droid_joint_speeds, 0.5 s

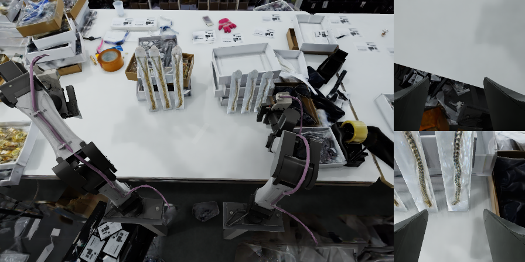R joints -18 95 33 52 -25 -4, 431 -297 118, 98 12 -16, 12 -99 0, 70. L joints 47 89 103 -76 14 23, 239 445 270, 48 17 -86, 34 -94 1, 70. Camera -153 -22 878, 51 3 -86, 5 -100 0

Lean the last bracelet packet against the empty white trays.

[-0.06, -0.14, -0.09, -0.06, -0.06, -0.01, 0.19, 0.00, 0.00, 0.00, 0.00, 0.00, 0.00, 0.20]
